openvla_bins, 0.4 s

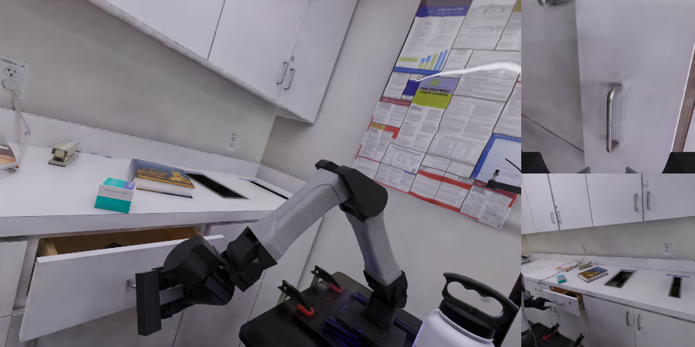R -186 242 567, -78 25 57, -15 -96 22, 37. Camera 259, 31 -94 -12

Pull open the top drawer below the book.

109 134 139 132 129 132 142
